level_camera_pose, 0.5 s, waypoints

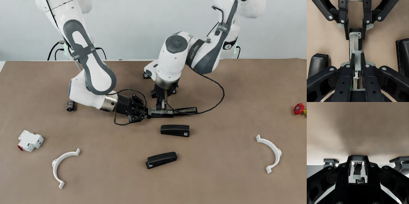R -7 876 561, 85 53 1, -1 0 100, 29. L 35 829 567, -13 99 0, -3 0 100, 12. Camera 891, 1 81 58, 100 -2 0
R498719390585553501499500600029 L509707392487599500497500600012

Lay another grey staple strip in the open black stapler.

R498719390585553501499500600000 L507709391484599500499499600000
